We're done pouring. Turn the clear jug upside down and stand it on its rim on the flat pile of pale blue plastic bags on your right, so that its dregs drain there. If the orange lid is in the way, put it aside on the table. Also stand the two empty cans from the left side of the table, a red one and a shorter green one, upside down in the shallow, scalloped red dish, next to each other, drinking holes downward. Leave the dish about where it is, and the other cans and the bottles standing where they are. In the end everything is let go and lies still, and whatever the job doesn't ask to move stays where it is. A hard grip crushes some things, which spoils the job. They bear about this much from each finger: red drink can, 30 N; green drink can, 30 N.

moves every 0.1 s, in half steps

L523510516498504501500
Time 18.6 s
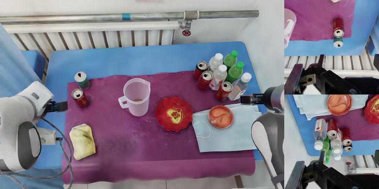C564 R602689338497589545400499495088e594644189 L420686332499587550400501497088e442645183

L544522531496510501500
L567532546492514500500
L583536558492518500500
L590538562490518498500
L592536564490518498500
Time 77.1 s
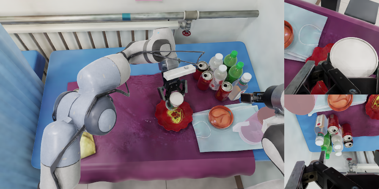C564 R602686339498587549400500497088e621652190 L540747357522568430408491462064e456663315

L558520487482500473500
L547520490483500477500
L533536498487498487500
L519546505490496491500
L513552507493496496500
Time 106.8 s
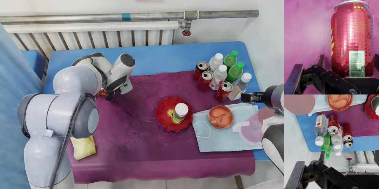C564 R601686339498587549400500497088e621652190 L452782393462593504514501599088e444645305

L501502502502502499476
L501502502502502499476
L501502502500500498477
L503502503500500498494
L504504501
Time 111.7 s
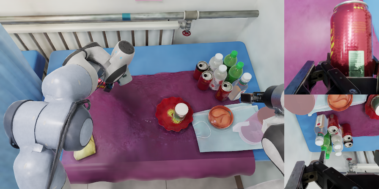C564 R601686339498587549400500497088e621652190 L454761393465593504514501599065e442635295

L539490484491504477500
L548486478488504471500
L560482471486504464500
L567480466485506459500
L574478464484506455500
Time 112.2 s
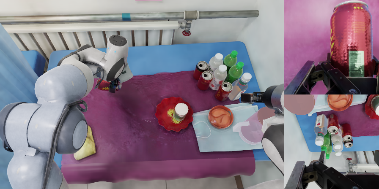C564 R601686339498587549400500497088e621652190 L465758388488599496518507598065e440633293

L576478464484506455500
L577480462484506453500
L577480462482506453500
L577480460482506453500
L577480460482506453500
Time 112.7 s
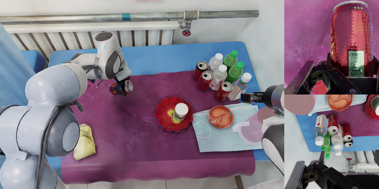C564 R601686339498587549400500497088e621652190 L481753381520597486525509596065e435632291

L579478461482506453500
L581480459482506453500
L583480462483506451500
L584482464483506449500
L586484467484506447500
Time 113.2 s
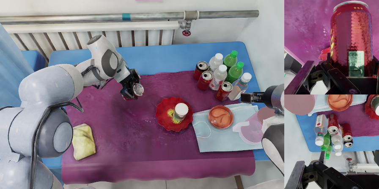C564 R601686339498587549400500497088e621652190 L497747373549584476531509595065e432632290

L585486469484506445500
L587486469484504445500
L587484471485504443500e466538541
L589482469485504443500
L589480469485504443500
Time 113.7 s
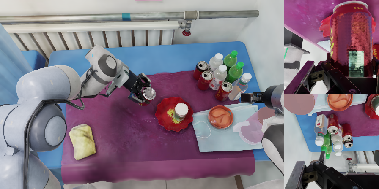C564 R601686339498587549400500497088e621652190 L513744365573561469536504593065e427636294

L588488473486502447500
L581496478487502452500
L561502485490502463500
L547514492491500475500
L537520500493500484500
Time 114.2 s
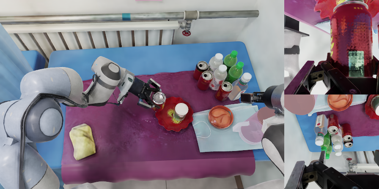C564 R601686339498587549400500497088e621652190 L524744360584542465538500592065e423642301

L532522505494500488500
L531520509496498491500
L530520511496498491500
L528516513497498493500
L528516513497500495500
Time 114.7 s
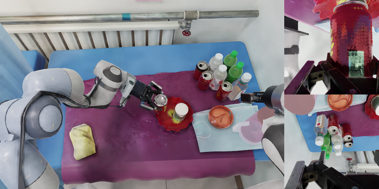C564 R601686339498587549400500497088e621652190 L526747359585539465538500593065e422645303

L528518513
L528520513
L527522515
L525518516
L521514517
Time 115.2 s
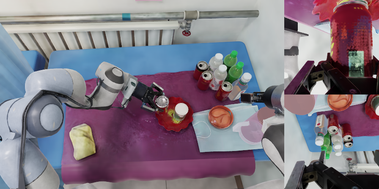C564 R601686339498587549400500497088e621652190 L528749358585539465538500592065e422646304

L518512519
L518510519
L515510516
L511510513
L509508512
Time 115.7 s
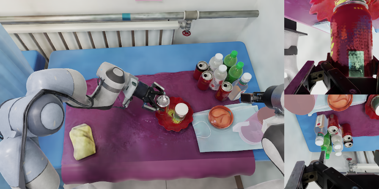C564 R601686339498587549400500497088e621652190 L529749359586538465538500593065e422648306

L507508512
L508508510
L508508510
L508508510
L508508510
L508508510
L508508510
L508508508
L507506506
L504502501
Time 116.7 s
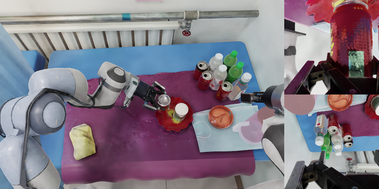C564 R601686339498587549400500497088e621652190 L530750361586537465538500593065e422649307

hold
L497498497
L495498497
L495498497
L495498497
L495498497
L495498497
L495498497
L495498497
L501512496
L509526496
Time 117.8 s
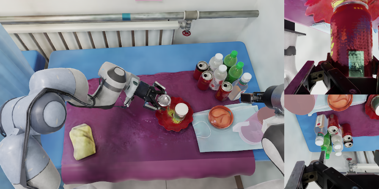C564 R601686339498587549400500497088e621652190 L531751361586537465538500593065e423650308

L516540493
L524552493500500502500
L530558495
L531560497501498502500
L528550502
